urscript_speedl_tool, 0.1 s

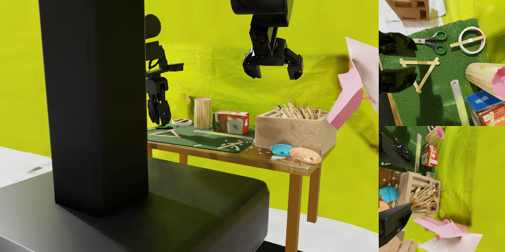R 251 92 1064, 32 58 74, 91 1 -41, 82. L -105 265 1301, 11 99 11, 69 0 -73, 22. Camera 310, 0 21 98, 100 0 0

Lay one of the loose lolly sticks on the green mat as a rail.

speedl(in_tool([0.000, 0.000, 0.000, 0.00, 0.00, 0.00]), a=5) # right
rq_move(0) # right
speedl(in_tool([-0.003, 0.001, 0.025, 0.00, 0.00, 0.00]), a=5) # left
rq_move(188) # left
